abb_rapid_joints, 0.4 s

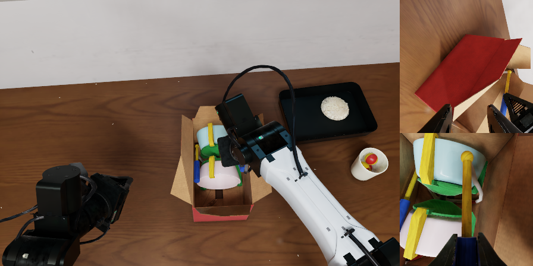R joints 25 101 92 -57 9 15, 395 -105 189, 43 1 -90, 11 -99 4, 14. L joints -11 62 60 -43 19 -71, 300 147 251, 62 -41 -67, 53 -41 74, 27. Camera 69 3 896, 47 -3 -88, -8 -100 -1
T_ROB_R: MoveAbsJ [24.8,101.3,91.8,-56.9,9.1,14.8], vmax, fine, tool0;
T_ROB_R: g_MoveTo 14.4;
T_ROB_L: MoveAbsJ [-11.0,62.2,59.7,-42.7,18.6,-70.6], vmax, fine, tool0;
T_ROB_L: g_MoveTo 27.2;

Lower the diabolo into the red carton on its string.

T_ROB_R: MoveAbsJ [27.1,105.1,89.9,-52.3,17.7,22.7], vmax, fine, tool0;
T_ROB_R: g_MoveTo 0.0;
T_ROB_L: MoveAbsJ [-10.8,60.6,59.2,-42.7,22.1,-70.8], vmax, fine, tool0;
T_ROB_L: g_MoveTo 28.1;
